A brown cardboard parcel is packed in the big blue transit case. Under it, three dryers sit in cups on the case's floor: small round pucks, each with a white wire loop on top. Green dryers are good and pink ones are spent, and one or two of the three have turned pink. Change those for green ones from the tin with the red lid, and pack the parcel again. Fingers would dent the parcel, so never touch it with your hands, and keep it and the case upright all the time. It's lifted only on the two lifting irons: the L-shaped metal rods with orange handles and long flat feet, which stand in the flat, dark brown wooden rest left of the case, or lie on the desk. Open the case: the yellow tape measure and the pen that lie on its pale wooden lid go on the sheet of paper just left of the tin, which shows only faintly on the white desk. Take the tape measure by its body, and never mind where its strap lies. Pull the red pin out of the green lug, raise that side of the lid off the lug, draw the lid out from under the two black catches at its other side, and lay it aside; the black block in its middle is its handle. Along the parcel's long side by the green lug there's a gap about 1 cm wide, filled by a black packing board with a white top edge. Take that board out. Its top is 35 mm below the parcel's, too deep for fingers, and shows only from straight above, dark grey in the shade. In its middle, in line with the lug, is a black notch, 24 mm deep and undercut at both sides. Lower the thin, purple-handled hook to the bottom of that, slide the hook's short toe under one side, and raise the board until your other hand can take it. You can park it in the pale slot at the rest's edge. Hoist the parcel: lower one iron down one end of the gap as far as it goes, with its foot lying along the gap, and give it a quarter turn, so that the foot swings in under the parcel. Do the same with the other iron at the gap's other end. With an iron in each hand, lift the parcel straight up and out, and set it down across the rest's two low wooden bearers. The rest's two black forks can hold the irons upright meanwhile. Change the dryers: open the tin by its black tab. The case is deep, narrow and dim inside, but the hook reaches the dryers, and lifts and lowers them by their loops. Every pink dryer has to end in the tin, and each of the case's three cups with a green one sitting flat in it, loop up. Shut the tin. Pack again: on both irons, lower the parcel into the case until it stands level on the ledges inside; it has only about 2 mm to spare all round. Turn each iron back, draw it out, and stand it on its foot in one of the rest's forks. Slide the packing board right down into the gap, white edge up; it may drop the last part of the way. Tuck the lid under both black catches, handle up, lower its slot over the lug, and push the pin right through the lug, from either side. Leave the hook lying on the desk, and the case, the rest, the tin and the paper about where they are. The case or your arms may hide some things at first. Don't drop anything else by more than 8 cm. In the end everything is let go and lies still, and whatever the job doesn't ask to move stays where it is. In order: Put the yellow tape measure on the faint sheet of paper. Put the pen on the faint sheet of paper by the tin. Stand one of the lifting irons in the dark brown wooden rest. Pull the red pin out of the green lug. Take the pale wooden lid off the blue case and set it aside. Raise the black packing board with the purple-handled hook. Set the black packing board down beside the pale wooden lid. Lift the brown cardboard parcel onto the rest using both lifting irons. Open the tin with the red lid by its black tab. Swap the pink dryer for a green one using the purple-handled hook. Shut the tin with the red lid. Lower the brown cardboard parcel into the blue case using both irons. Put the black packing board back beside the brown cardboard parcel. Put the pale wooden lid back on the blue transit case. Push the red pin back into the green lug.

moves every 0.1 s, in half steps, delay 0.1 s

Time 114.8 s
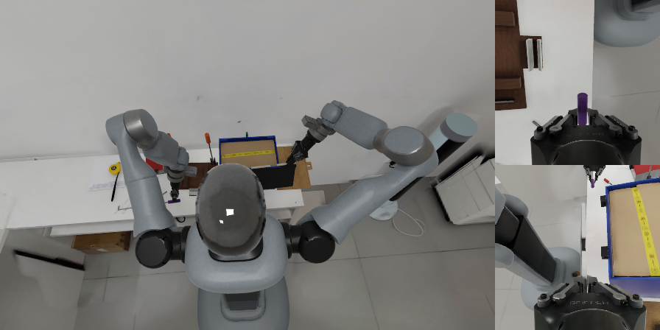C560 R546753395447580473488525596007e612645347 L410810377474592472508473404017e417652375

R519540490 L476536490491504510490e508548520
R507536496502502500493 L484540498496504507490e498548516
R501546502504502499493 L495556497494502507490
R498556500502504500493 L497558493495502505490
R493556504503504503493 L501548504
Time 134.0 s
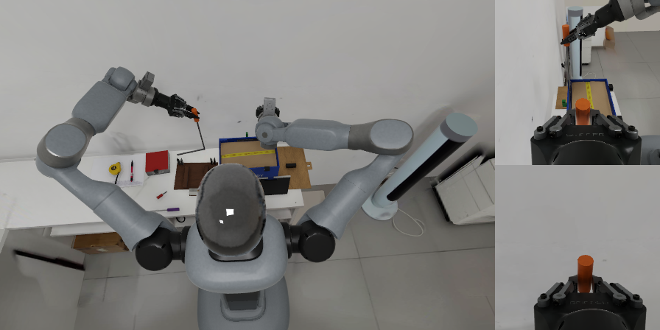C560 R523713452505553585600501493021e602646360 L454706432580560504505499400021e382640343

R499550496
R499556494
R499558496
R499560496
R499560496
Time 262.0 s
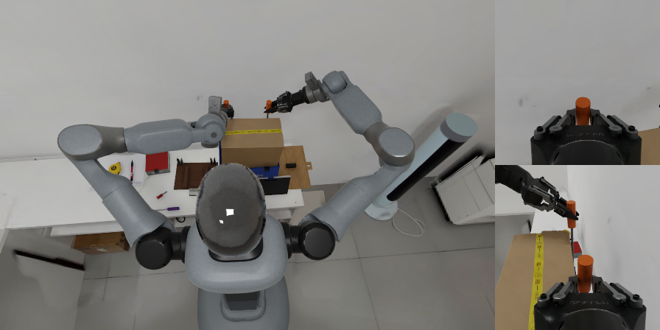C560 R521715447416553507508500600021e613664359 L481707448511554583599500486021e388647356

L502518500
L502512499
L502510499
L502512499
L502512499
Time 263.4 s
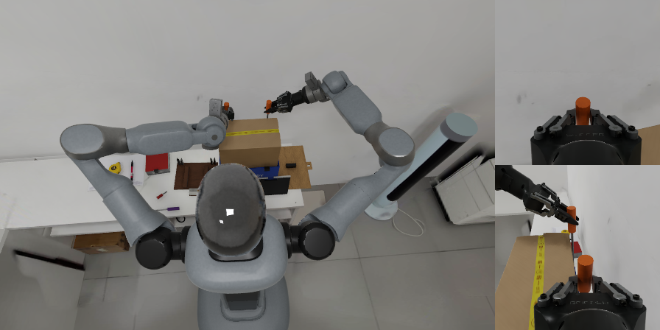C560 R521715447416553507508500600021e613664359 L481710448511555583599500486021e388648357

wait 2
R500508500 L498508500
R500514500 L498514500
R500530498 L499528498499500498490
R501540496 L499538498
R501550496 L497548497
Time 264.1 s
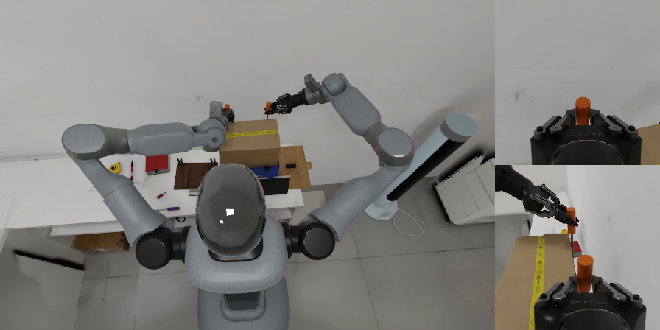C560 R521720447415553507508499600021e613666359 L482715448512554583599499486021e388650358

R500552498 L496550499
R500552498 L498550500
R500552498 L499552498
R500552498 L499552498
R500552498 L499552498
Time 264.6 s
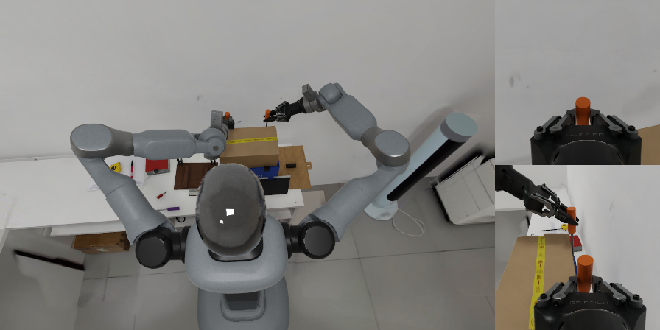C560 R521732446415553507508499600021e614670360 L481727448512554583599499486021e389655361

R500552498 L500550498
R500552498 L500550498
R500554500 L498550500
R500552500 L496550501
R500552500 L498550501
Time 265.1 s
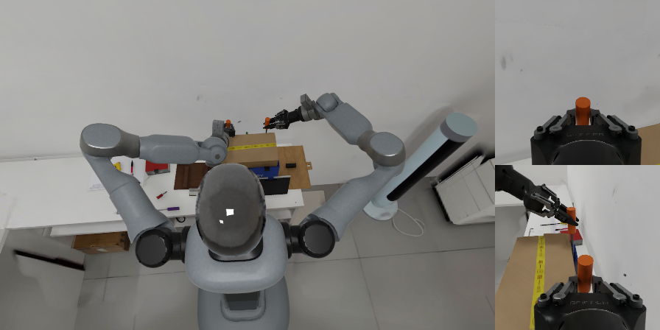C560 R521745446415553507508500600021e613675362 L481740448512554583599499486021e391660365

R500548500 L498546500
R498530500 L498528500
R498522500 L498520501
R500522502 L499518504
R500526500 L498524501
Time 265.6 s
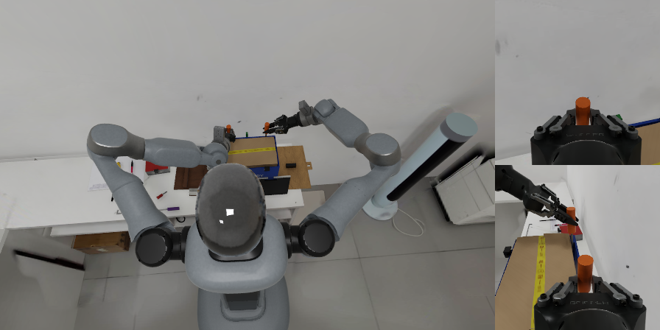C560 R521753446415553507508500600021e612678364 L481748448512555583599499486021e393663368

R500522502 L497520503
R498514501 L497512503
R500512502 L497510503
R500512502 L499510504
R500514502 L498512501
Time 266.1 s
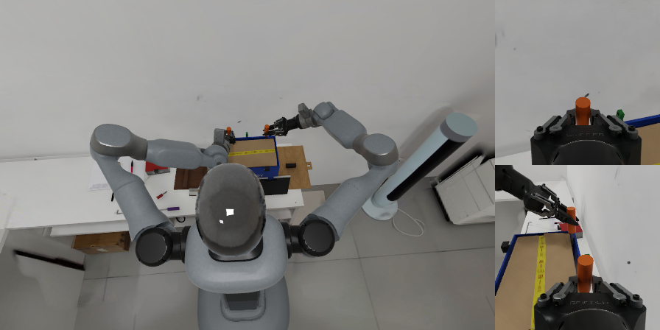C560 R521756446415553507508500600021e611680365 L481751448512555583599499486021e394665369

R498512501 L498510501
R500512502 L500510502
R500512502 L499510504
R500508502 L498506501
R498504500 L498504501
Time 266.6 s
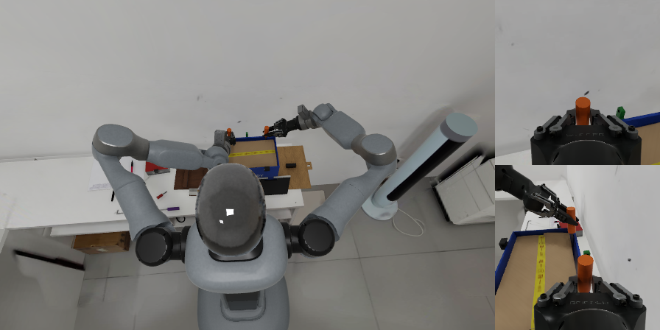C560 R521758447415553507508500600021e611681365 L481754448512555583599499486021e394666370

hold
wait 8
L512500501500508500490
L528498503500516500490
L536498504500524500490
L542498506500528502490
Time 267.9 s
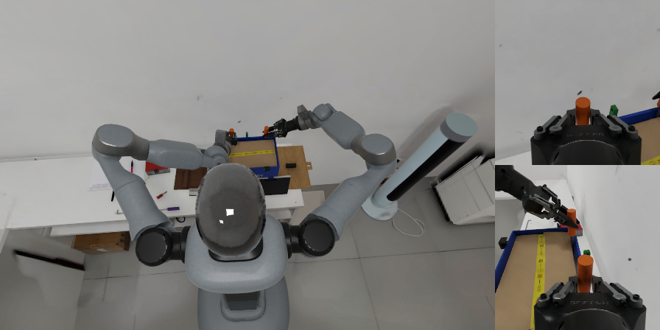C560 R521759447416553507508500600021e611681366 L487754448522555581597499475021e394666369

L542498506500530502490
L544496504500534500490
L538498505500536500490
L535498506500536500490
L534498506500534500490
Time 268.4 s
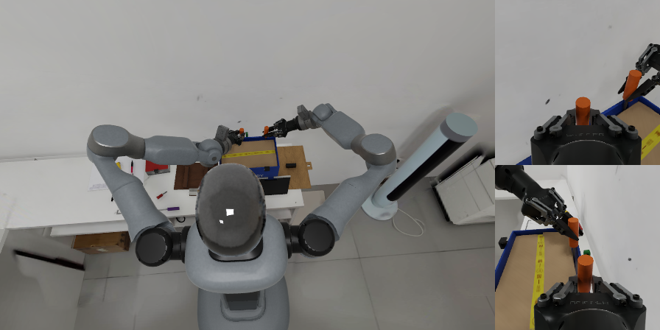C560 R521759447416553507508500600021e611681366 L500754448547555569583500444021e392665367

L531498507500534500490
L527498506500534500490
L525498508500534500490
L525498506502536500490
L523498507502534500490
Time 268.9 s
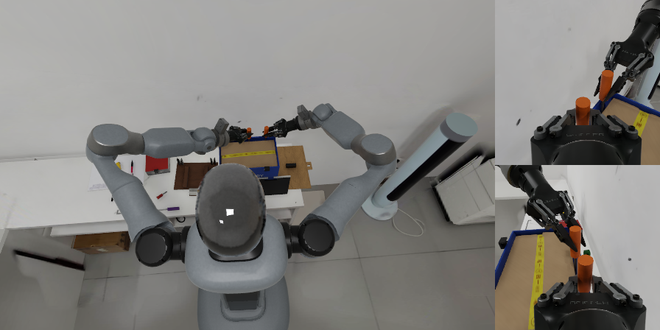C560 R521759447416553507508500600021e611681366 L510753447568555549559499419021e393664368

L519500507500534500490
L519498507500534500490
L514498510500534500490
L513498507500536500490
L509500506502536500490
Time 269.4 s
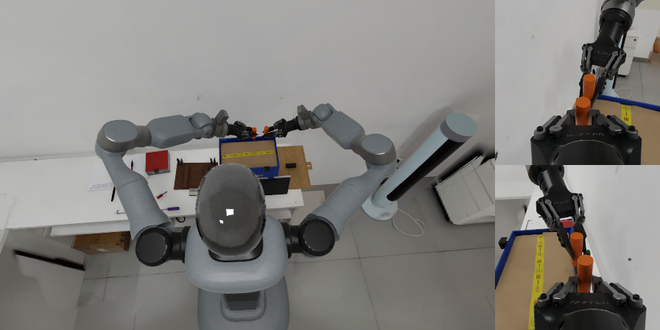C560 R521759447416553507508500600021e611681366 L515753446580555523529499404021e399667373

L508500508502534500490
L504500507500534500490
L502496509500534498490
L502496509500532498490
L502496509502530500490
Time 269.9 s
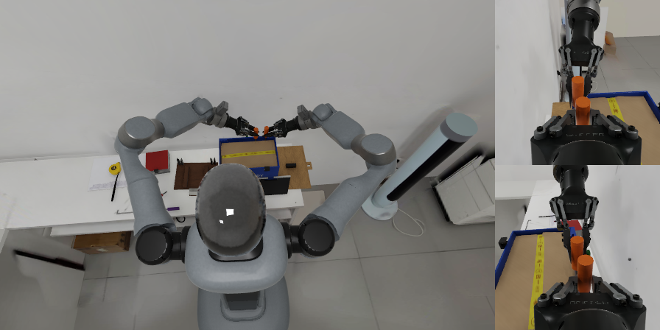C560 R521759447416553507508500600021e611681366 L517754445584555495495499400021e410672379

L500490510502516500490
L499484514
L499478506
L501474502
L501474502
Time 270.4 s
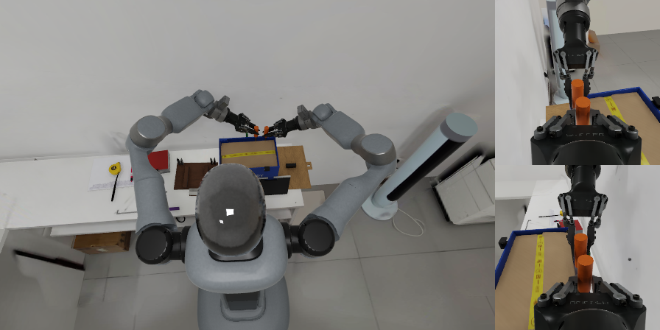C560 R521759447416553507508500600021e611681366 L517751446583555489488499401021e415674381

L500478502
L500484502e488502497
L500490502e488506497
L500494500
L500496500
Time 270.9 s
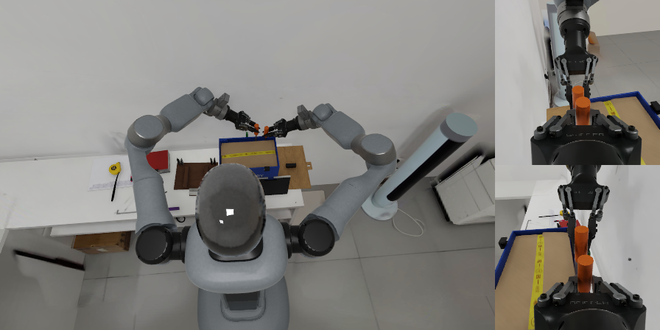C560 R521759447416553507508500600021e611680365 L517749446583555489488499401022e414673380

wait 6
R501500502498510500490 L500478502
R501500504498522500490 L500458502
R501498502498530501490 L501436502
R501498502498534501490 L501430502
R502498500500536502490 L500426502
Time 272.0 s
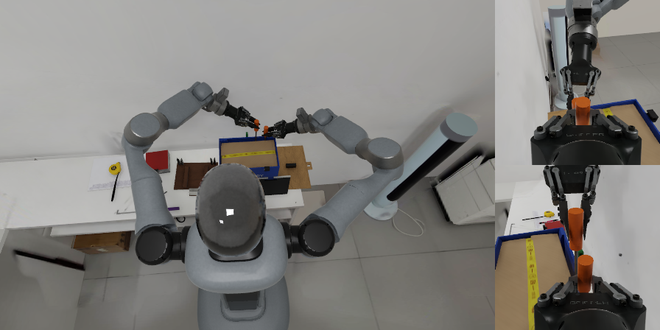C560 R520759448419553523528501596021e616679359 L517738446583555489488499401022e413668379

R502498500500536500490 L500426500
R502498500500536500490 L500426500
R502498500500536500490 L502426500
R502498500500536500490 L500428500
R504498501500536500490 L500428502e496478491
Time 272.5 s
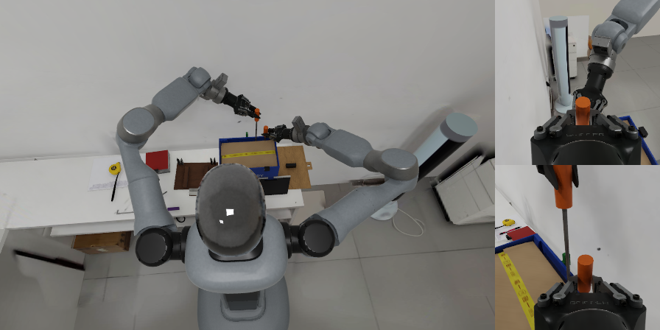C560 R521759450431553549558501581021e623679351 L517720446583555490488499401021e413660377

R504498501500536500490 L502426500e498480491
R504498501500534500490 L500426502
R504498501500534500490 L500426502
R502498500500532502490 L502432499
R500498498500520502490 L503454497
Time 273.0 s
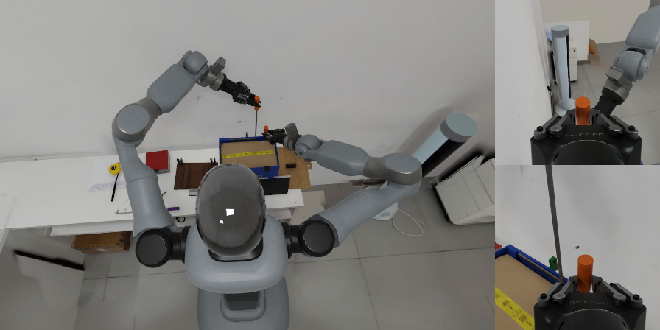C560 R522759451450554568581501558021e624681349 L517702446583555490488499401021e413655375

R498498500500520500490 L501464496
R500498502500526500490 L501468496
R494498499500520500490 L505468497
R496498499500524500490 L504484499
R500498500500532500490 L502496499
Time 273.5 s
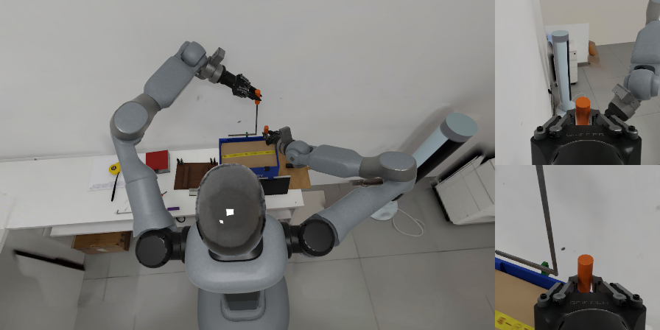C560 R523759451467554577592501539021e621682354 L517695446583555490488500401021e414651373

R496498499502534500490
R494498499502534500490
R494498499500532502490
R494498499500532502490
R496498499500532500490e442492556
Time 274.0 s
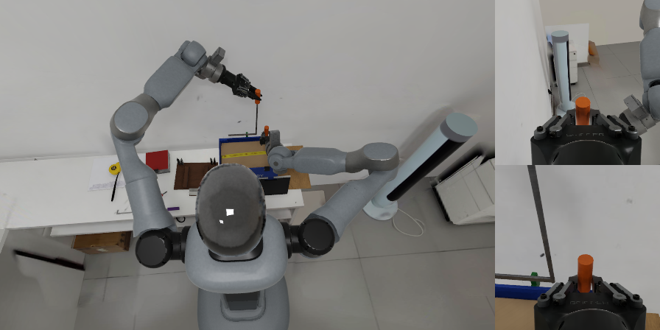C560 R524759452494553584600501507021e612684365 L517694446583555490488499401021e414651374

R494500501500530500490e436484555 Le493508503
R497492503500516498490 Le493510503
R497486503
R503484505
R501484504e498472500
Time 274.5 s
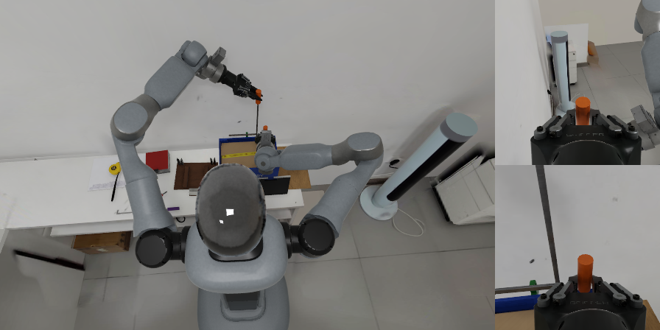C560 R523758451505554584600500494021e603682372 L518694445583555489488499401021e414652374

R501484502e498470500
R500486502
R498488500
R500490500
R500488502
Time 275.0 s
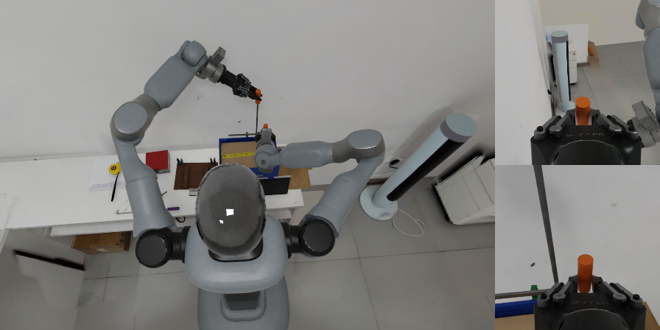C560 R523755451505554584600500494021e602678372 L517694445583555490488499401021e413652374

R501490502e500484498
R502494500e500486498
hold
hold
hold
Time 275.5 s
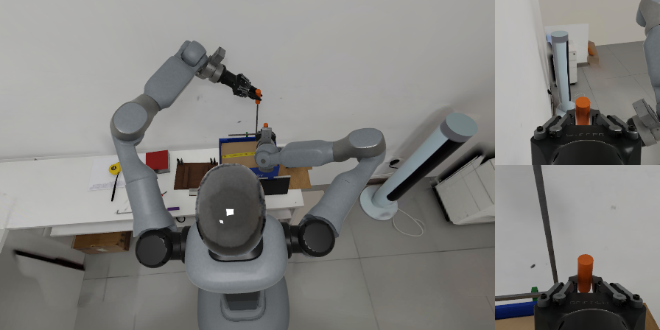C560 R523754452505554584600500494021e602676372 L517694445583555490488499401021e411652373

hold
R500478502 L481490502499492498490
R499460504 L460480503497486495490
R501446506 L444474503497480495490
R503446505 L440478500497478495490
R503446503 L437480497495478495490
R501466502e502470490 L462490495497488497490
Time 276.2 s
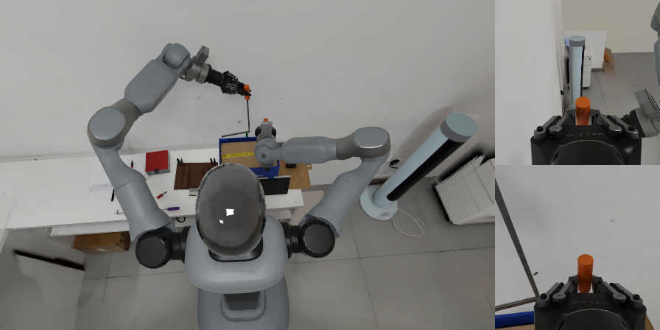C560 R523743452505554584600500494021e603671370 L503688448586551504507496400021e398650365

R501466502e500466490 L462496495500488500490
R501458502 L447498500500480500490
R500446502 L427494503499474498490
R501466502 L462500495498486500490
R501466502 L465510494501488502490
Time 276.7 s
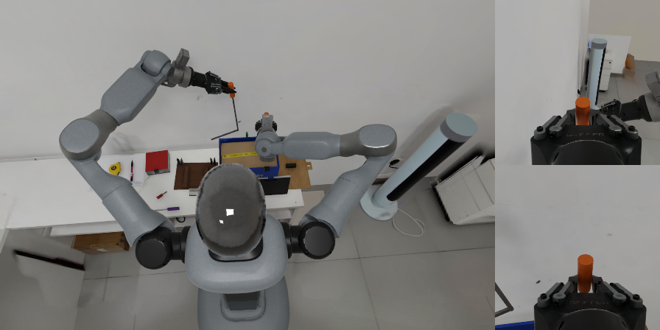C560 R523734452505554584600500494021e604664368 L490687448585550517522496403021e384650354

R504458501e504466484 L447516500503482503490
R503444503e503458480 L428518501503476503490
R501464502 L462514497501486502490
R500468502 L467516492501488502490
R500460500 L449526498503480503490e468500453
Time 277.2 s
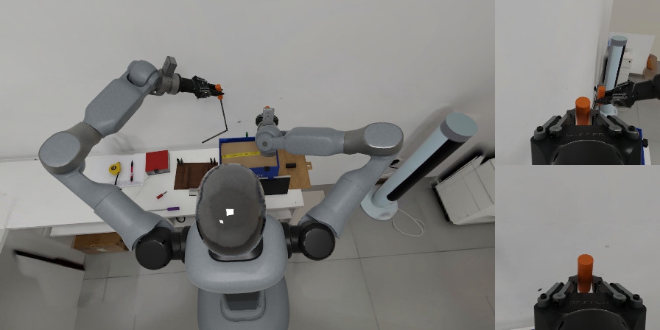C560 R523726452505554584600500494021e604658365 L477690449580551531537499407021e375652344

R499446504 L432532500503476503490e462506444
R503464505e500470484 L465524494501488502490
R505464505e500468484 L466526494500488500490
R505458503 L451532499502480500490
R501448504 L439542498502476500490
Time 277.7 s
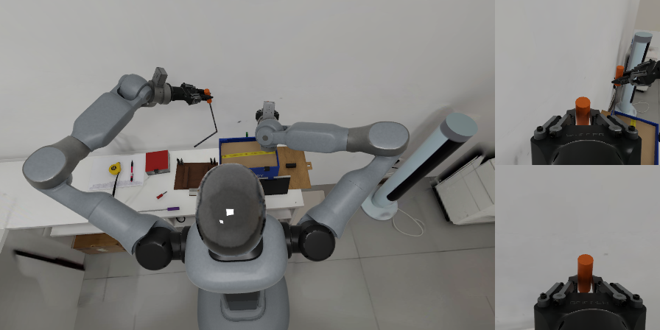C560 R523716452505554584600500494021e604652362 L462697450572551547554501416021e367655334

R501464504 L469526493500488500490
R503462503e500474482 L469528493500486498490e485508470
R506458499e501470478 L453534499500478498490e479514460
R502444500 L444550495499476498490
R501466502 L471530493500488498490
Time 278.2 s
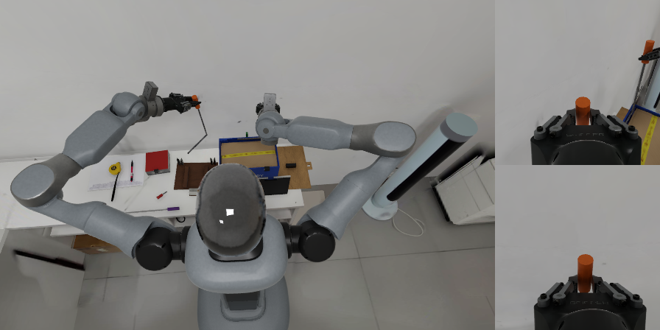C560 R523706451505554584600500494021e604647359 L449705450563549560568501427021e361661324

R501472502 L471528493500488498490
R502474499 L455534498500480498490
R502464499501500502490 L444548495499476498490
R504476501 L471530493498486500490
R507484497501496502490 L470528495498486500490e494508480
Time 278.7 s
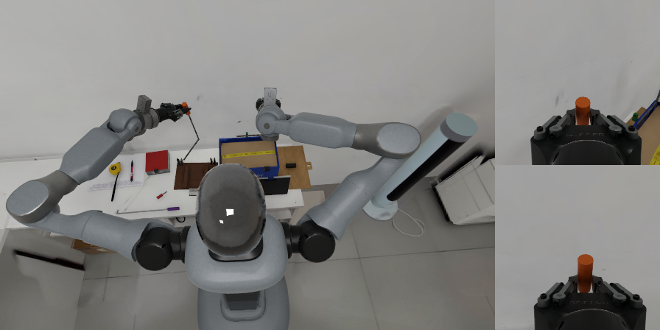C560 R523700451505553584600501494021e606645356 L439714449554549569579500438021e356669316

R508486492501492502490e523498473 L455534498498480500490e492514473
R511482488501492502490e528500468 L444548495496476499490
R510490492 L470528495498486500490
R511492480501488502490 L470528495498486500490
R510490465503478505490 L454538495498480501490
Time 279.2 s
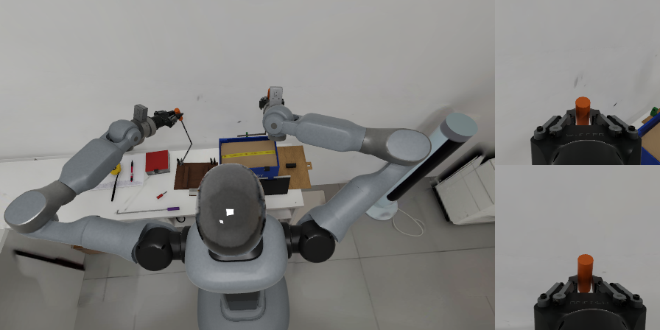C560 R524697448496553585600502503021e612647350 L428721449542549576588500452021e355673311

R520490458503476507490 L444550493496476501490
R513496472501486504490 L471532493496486501490
R504496476501488504490 L473532494496486501490
R491496469501478504490 L458540496496480501490
R494496464503476507490 L450554494496476501490
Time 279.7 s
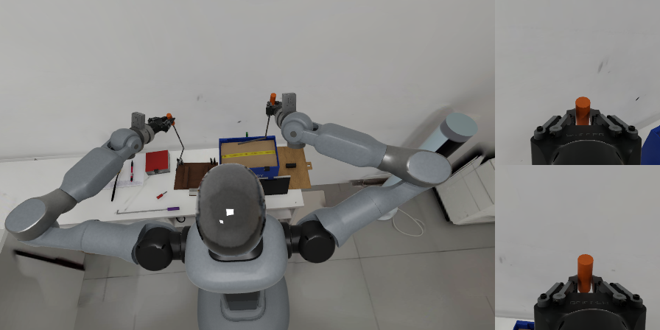C560 R525695439478551583597506522021e623655338 L416731449527552581595499469021e354678307

R499496479501486504490 L472534496498486501490
R476498478501482506490 L483532494496490501490
R450496470500470510490 L474538498496486501490
R439500473498470510490 L482542496498488501490
R436500485498474508490 L493532496498492501490
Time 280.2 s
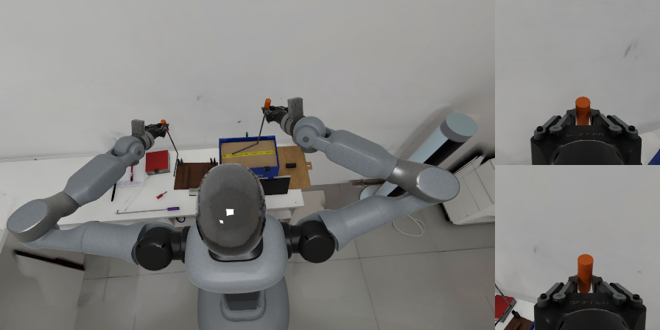C560 R515695432457549576589513543021e628661333 L408740448515554583598500482022e353679307

R434500491499476506490 L499526498498494501490
R435504497499480506490 L500526500
R432506500499480506490 L503532497
R430506500499480506490 L500532498
R454504504499488504490 L500522500
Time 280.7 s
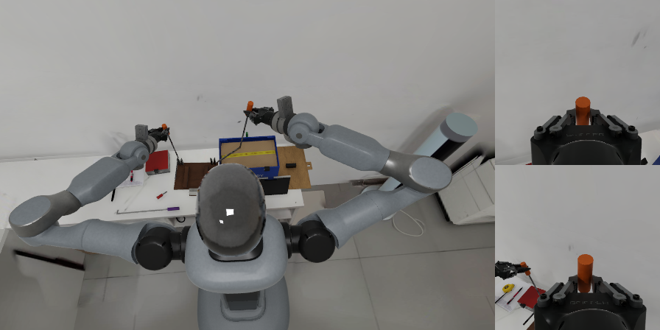C560 R497696429439546565578518560021e624659340 L407747448513555582599500485022e354678310

R452506505499488504490 L500522500
R439510504499484504490e470480538 L500526500
R431514504497482503490e462480547 L500532498
R455512508498490501490 L500522498
R455516510500490502490 L500522498
